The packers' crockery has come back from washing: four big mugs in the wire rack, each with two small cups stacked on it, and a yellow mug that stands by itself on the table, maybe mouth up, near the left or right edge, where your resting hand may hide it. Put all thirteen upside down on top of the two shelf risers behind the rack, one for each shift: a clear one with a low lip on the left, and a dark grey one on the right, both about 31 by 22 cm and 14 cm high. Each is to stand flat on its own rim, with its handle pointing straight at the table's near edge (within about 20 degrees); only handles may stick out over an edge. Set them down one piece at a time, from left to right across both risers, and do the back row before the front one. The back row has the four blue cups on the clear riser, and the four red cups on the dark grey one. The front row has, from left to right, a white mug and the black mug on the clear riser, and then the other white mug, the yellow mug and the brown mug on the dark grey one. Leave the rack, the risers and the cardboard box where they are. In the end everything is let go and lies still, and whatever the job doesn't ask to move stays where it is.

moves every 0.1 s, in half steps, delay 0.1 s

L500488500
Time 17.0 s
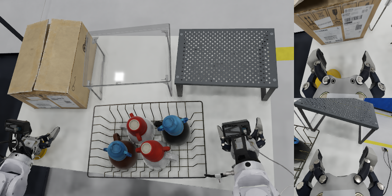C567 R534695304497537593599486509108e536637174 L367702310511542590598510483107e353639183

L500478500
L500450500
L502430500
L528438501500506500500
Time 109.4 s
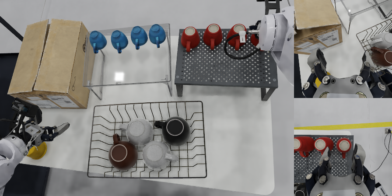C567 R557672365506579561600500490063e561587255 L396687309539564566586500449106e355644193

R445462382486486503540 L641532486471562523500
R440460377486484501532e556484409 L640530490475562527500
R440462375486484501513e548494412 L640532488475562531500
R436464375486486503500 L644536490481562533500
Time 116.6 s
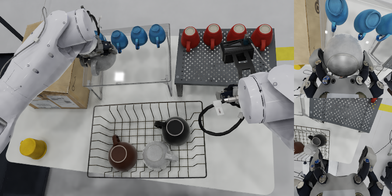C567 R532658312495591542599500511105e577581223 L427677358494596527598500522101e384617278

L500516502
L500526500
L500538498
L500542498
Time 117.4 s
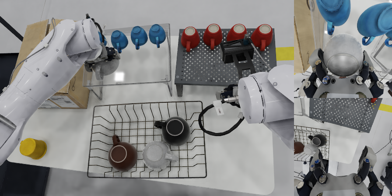C567 R532658312495591542599500511105e577581223 L427687358494596527598500522101e388620277

L500506500500502500514
L500504498500502500506
L500502498500500500505
L498504498
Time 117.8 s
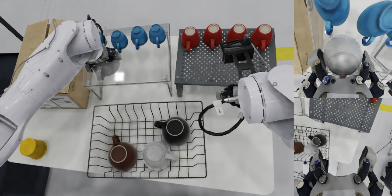C567 R532658312495591542599500511105e577581223 L428688358494596527598500522105e388621277

L498504498
L498504498
L498504498
hold
hold
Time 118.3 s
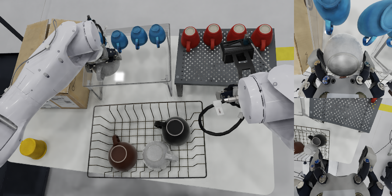C567 R532658312495591542599500511105e577581223 L427688358494596527598500522105e388621277

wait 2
R496502500498502504500 L500488500
R492506500498506510500 L500476500
R480518499497520528500 L500444500
R468532493496532544500 L500420500500504500500
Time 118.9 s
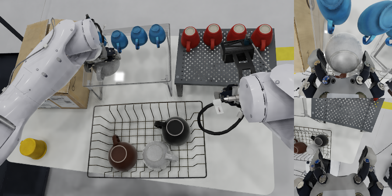C567 R528659312488590541599512505105e577581223 L427684357494596526597500522105e384620277

R464544492488542549500 L483428489500518500500
R457552488482546551500 L467448471500528500500
R452554490478544543500 L435468443494548500500
R451556486474542537500 L420476423492564500500
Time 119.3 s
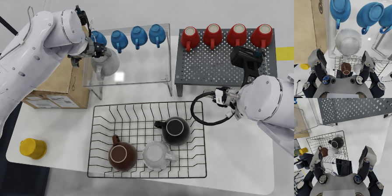C567 R519668310469587539585544470105e577584224 L420672351501597524600500500105e369617276

R448554490473540527500 L404478416492568502500e360480454
R449556488469538521500 L406474412492570502500e370462450
R445554488468536511500 L400474414494570506500
R449556488468538503500e475540557 L402474414494570506500
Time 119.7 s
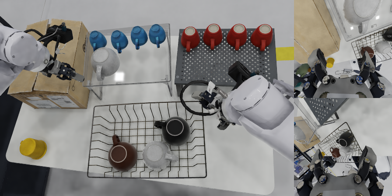C567 R510679308465589531563546437105e574588233 L399667334509598515587500450105e344612265

R441554489470538495500e467546564 L402476412492570508500
R443556485469538487500 L402474412494570508500e415438432
R439554485471538477500 L412478422496562508500
R441552489473540471500 L425482433496552508500
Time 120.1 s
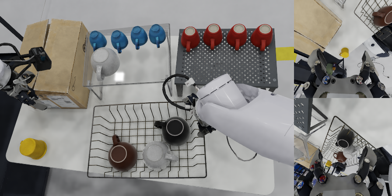C567 R500690306482596519542525413105e564597248 L379662316510599506551500414105e328603253

R437552487476542461500 L456488458498532506500
R437550489480544453500 L477496479498514504500e483470483
R447546486486534457500 L494500490498506500500e492472496
R458544490492524462500 L494500498
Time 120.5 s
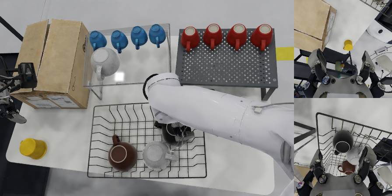C567 R491699304516598506516503401105e545605264 L374661311508600503537500407105e322598247

R476544493497514478500e422510538
R484542495498504492500e453498522
R502524504
R500514502 Le498480502
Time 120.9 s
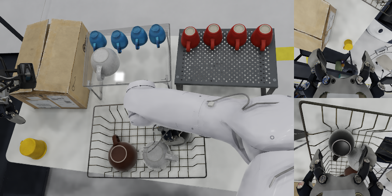C567 R488707303527596503509500400105e533607271 L373661311508600503537500407105e322596246

R498508500 Le498480502
R498504498e494490506
Re496490506
hold
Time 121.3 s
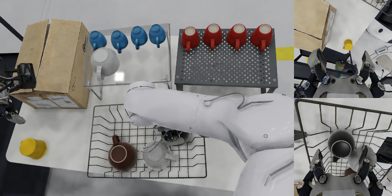C567 R488708303527596503509500400105e532607271 L373661311508600503537500407105e322594247

hold
hold
hold
hold
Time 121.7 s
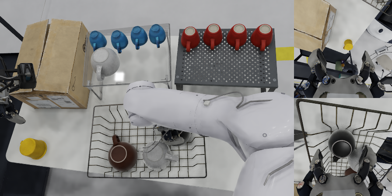C567 R488708303527596503509500400105e531607272 L373661311508600503537500407105e322594247

hold
hold
R500504500
R500506500
R500522498
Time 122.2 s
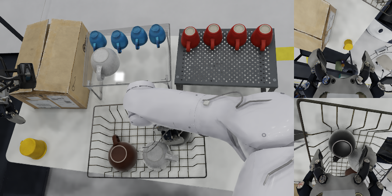C567 R488708304527596503509500400105e531607272 L373661311508600503537500407105e322594247

R500536496500498502500e488504503
R502548494e486512501
R506550500500498502500
R502550498
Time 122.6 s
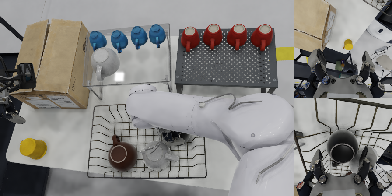C567 R487716304525597504510501401105e528609272 L373661311508600503537500407105e322594247

R504546494
R500530494
R502518494
R500508498500500502474
